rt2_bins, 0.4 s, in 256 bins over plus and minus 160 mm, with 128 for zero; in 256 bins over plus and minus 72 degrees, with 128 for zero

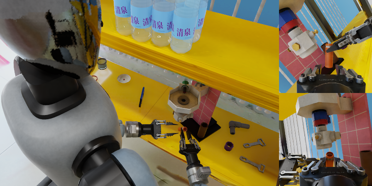R 453 -21 93, 51 86 9, 86 -49 -14, 21. L 444 15 63, 85 -50 -13, -48 -66 -57, 38. Camera -61 -361 924, 42 56 -71, 80 -60 0

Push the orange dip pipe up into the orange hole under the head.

0 128 128 128 128 128 128 222 135 124 127 128 128 128 169
